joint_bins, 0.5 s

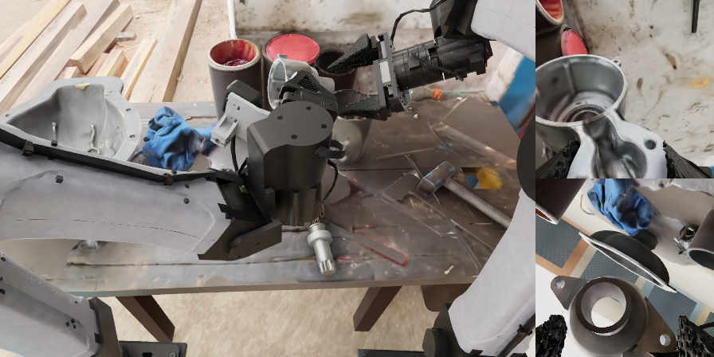R joints -3 102 86 -63 -62 68, 363 -95 224, 13 88 -46, -86 -13 -50, 69. L joints -62 85 41 44 -60 -74, 306 -32 264, 100 -4 -1, 0 -27 96, 48. Camera -90 -7 567, 62 3 -78, 4 -100 -1

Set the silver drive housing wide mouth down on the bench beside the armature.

138 125 115 156 132 148 190 128 128 128 127 128 128 12
